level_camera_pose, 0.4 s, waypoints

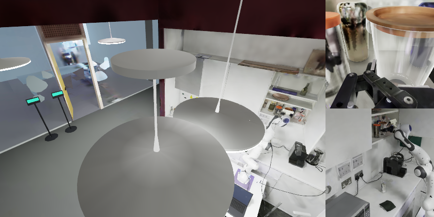R 1886 1311 1958, 61 17 77, 78 0 -62, 83. Camera 2045, 0 53 85, 100 0 0
R971828739561517577578500438083

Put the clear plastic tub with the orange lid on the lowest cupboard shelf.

R971828737561518577578500438088
